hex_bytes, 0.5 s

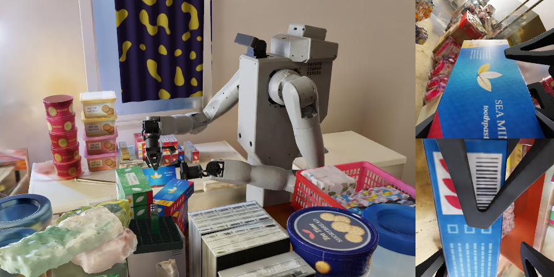R -234 750 1644, 14 76 -63, 16 -65 -74, 70. L -182 776 1638, -99 13 -5, -13 -76 64, 77. Camera 820, 0 34 94, 100 0 0

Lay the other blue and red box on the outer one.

7FD8185757FA7FA7FF38991A6A879B8AA86E863981
